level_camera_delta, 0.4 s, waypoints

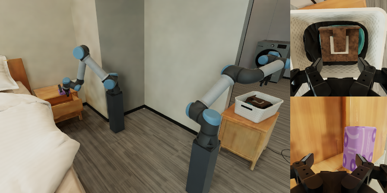R -949 826 1869, -38 75 53, -44 -66 62, 85. L 1103 570 1481, -1 100 0, 87 1 50, 72. Camera 1338, 0 42 91, 100 0 0

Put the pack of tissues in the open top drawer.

R457505536521497517501 L500500500500500500501
